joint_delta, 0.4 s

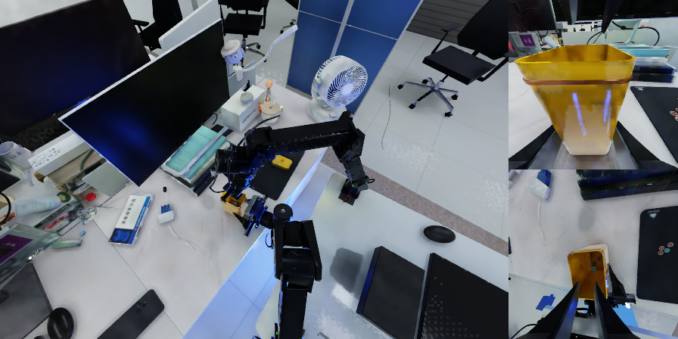R joints 43 122 123 -70 -1 46, 355 37 145, 21 23 -95, -1 -97 -24, 21. L joints -58 127 43 72 -64 -12, 342 42 38, 98 12 -15, 12 -99 0, 58. Camera 153 222 735, 29 -44 -85, -83 -55 0

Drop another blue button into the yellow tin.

R498506502505505499502 L500506500495508503460
